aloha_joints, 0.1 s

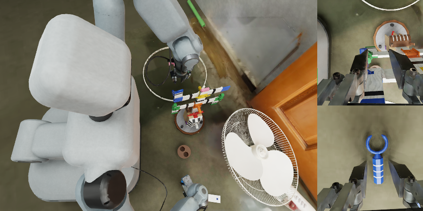R joints 144 -48 140 77 -34 -9 -56, 345 -261 14, 0 0 -100, 89 46 0, 31. L joints -109 -71 146 -134 97 -27 -36, 269 258 499, 0 11 -99, 99 17 2, 29. Camera 159 -190 1290, 1 38 -93, 100 -3 0
[-1.897, -1.247, 2.554, -2.346, 1.693, -0.465, -0.625, 0.28, 2.519, -0.831, 2.449, 1.344, -0.601, -0.161, -0.979, 0.31]

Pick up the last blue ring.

[-1.897, -1.247, 2.554, -2.346, 1.693, -0.465, -0.625, 0.30, 2.520, -0.836, 2.445, 1.341, -0.604, -0.159, -0.978, 0.29]
